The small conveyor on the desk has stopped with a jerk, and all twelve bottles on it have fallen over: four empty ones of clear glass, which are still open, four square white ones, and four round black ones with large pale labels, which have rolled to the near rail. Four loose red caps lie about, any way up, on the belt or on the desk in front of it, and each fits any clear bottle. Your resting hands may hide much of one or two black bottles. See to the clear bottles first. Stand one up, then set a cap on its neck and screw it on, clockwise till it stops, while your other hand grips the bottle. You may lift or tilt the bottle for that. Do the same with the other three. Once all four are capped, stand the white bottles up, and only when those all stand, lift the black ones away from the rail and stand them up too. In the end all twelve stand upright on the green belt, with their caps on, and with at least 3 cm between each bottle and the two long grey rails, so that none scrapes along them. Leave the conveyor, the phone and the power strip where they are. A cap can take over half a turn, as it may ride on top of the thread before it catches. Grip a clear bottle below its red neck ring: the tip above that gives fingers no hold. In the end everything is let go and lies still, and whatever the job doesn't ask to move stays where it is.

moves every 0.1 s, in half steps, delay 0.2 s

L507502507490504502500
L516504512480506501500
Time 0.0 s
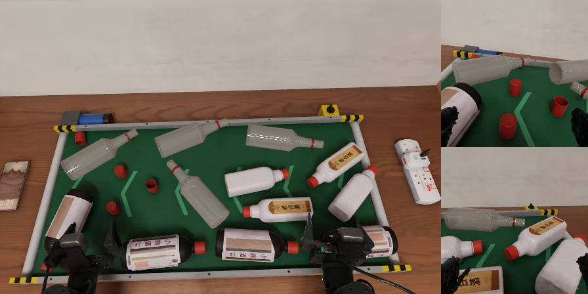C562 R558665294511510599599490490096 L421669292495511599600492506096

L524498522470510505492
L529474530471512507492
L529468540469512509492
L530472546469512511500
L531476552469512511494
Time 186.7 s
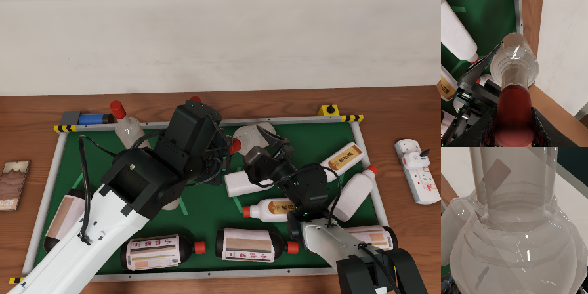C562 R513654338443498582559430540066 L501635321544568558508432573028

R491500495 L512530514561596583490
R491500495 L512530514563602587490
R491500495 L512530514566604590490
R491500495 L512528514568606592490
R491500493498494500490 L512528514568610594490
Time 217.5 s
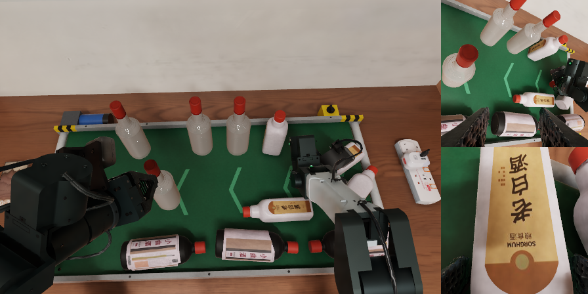C562 R575697336559571538556498417080 L464620297538565566585447504044

R500500500500502500460
R500500500500502500460
R500500500500502500460
R500500500500500500460
R500500500500500500460
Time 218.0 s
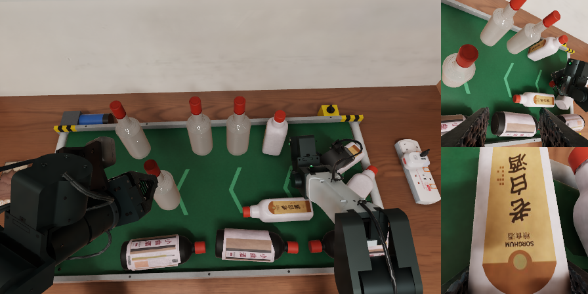C562 R575697336559571538556497417055 L464620297538565566585447504044

R500500500500500500460
R500466500
R500432500
R498398511506506511490
R494368527516512522490
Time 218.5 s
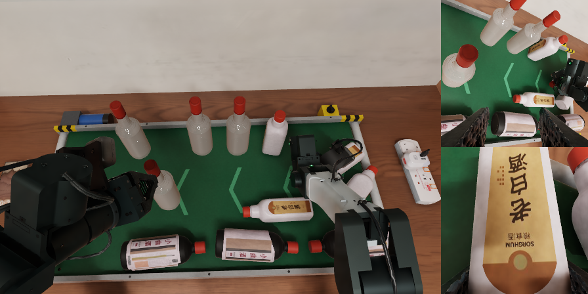C562 R575697335559573535556495417055 L464620297538565566585447504044

R491362546530520534490
R493364556537526538490
R492382550536530543490
R491400544532530545490
R487416543528530546490
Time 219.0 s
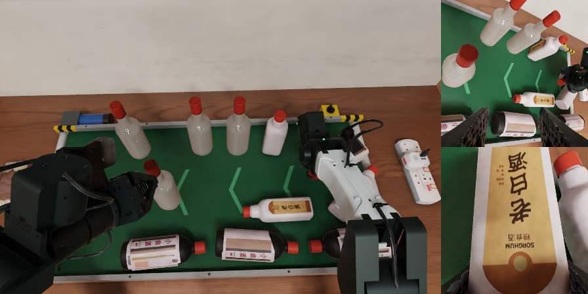C562 R573685336548584525550497413055 L464620297538565566585447504044

R484432539524530547490
R484444537520530547490
R482446537518530548490
R482442537518530548490
R480440540518530548490
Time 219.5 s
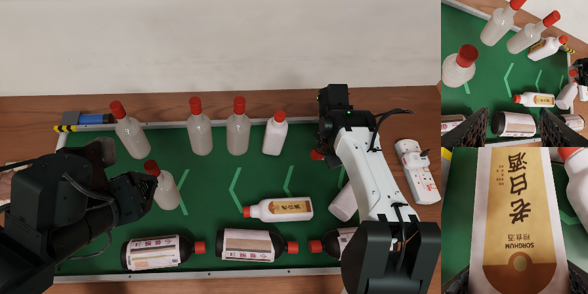C562 R572675340527593523530515406055 L464620297538565566585447504044

R478440538518530550490
R478442536516528550490
R475444535514528550490
R475442535515528552490
R474442537517528552490
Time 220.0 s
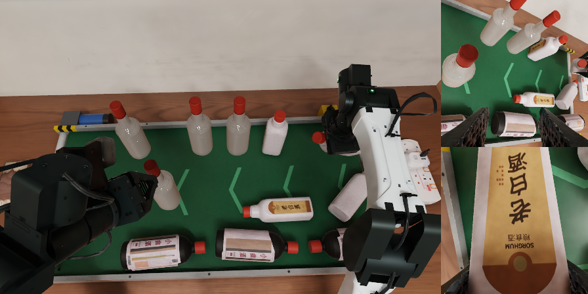C562 R570669344503598522506521402055 L464620297538565566585447504044

R473442535515528552490
R473442533513526553490
R473442533513526553490
R473444533513526553490
R471442531511526555490
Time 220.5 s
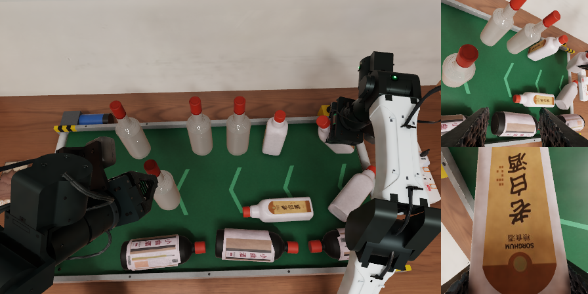C562 R568665349480595525481521404055 L464620297538565566585447504044

R471442531511526555490
R471444531512526557490
R473448531510524557490
R473450535508524560490
R475480535509520553490
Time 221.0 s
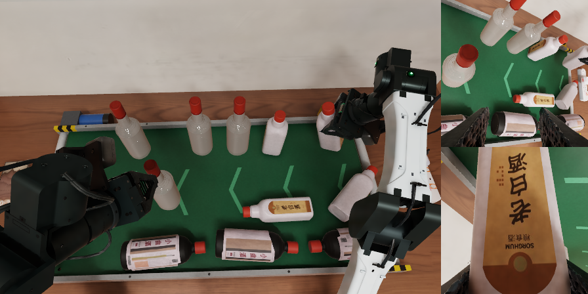C562 R567662354459586531458512410055 L464620297538565566585447504044

R475508531508516547490
R475528510504508536490
R475512496506504523490
R479476495513502516490
R483454497518500511490
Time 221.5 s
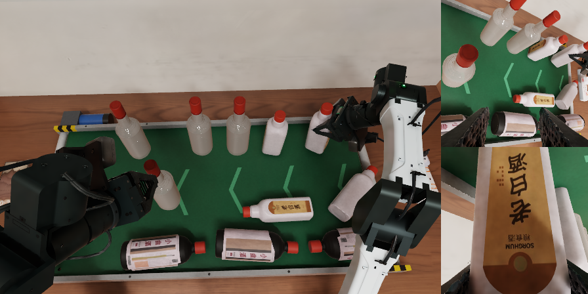C562 R566676359444576534446498416055 L464620297538565566585447504044

R483466497513498508490
R484466499512498508490
R486474498510498509490
R486482498509498507490
R488488498507500505490
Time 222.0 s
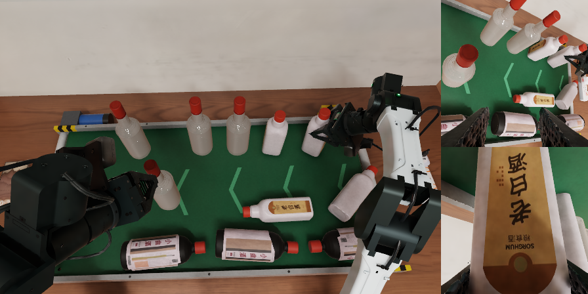C562 R565678359442573537445499416055 L464620297538565566585447504044

R487488496505500505490
R491494495
R491500497
R491506497
R491512497
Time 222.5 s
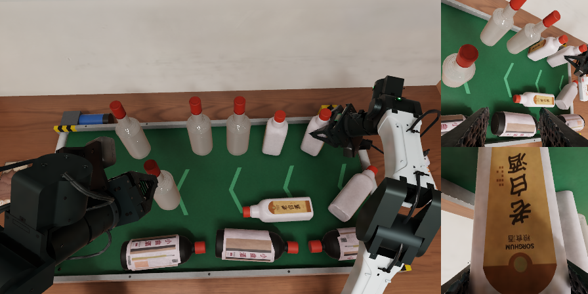C562 R565678359441570540444500417055 L464620297538565566585447504044

R491510495
R493510493
R491510493
R491510493
R491510493
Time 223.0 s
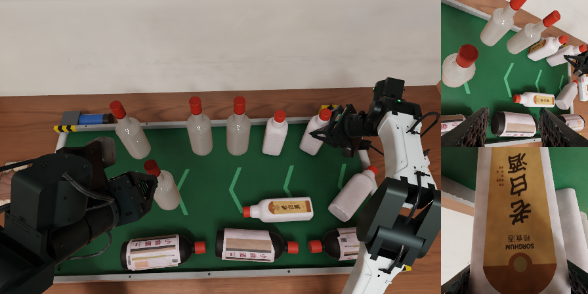C562 R565678360440568541444501417055 L464620297538565566585447504044

R491510493
R491510493
R491510493
R491510493
R491510493497498496532
R491510493497498496532
R491508495498498498525
R490492502
